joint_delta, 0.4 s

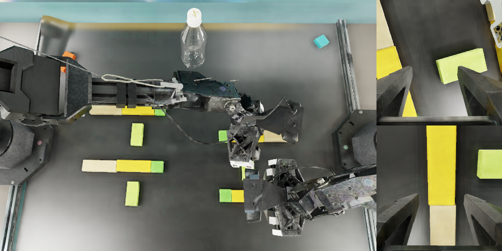R joints 26 -1 45 -11 32 36, -117 -174 39, 0 26 -96, 100 0 0, 42. L joints 5 44 -27 -25 52 29, -8 -151 51, -30 -40 -87, -95 25 21, 43. Camera -134 0 704, 27 1 -96, 2 -100 -1

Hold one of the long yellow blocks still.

R500501500500499500501 L500504505497492505492
